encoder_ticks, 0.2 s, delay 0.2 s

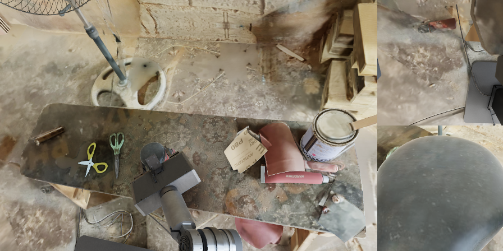R joints 101 -80 -85 -99 50 66 -45, 500 -218 131, 66 55 -51, 64 -77 0, 70. L joints -116 -87 104 -110 -12 135 -22, 454 432 155, -1 1 -100, 4 -100 -1, 80. Camera 315 -461 727, 43 24 -87, 18 -97 -18
3194,1139,1082,926,2616,2795,1538,70,723,1061,3233,802,1907,3579,1798,80

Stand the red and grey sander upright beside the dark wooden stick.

3208,1121,1062,942,2603,2783,1558,29,723,1061,3233,802,1907,3579,1798,80
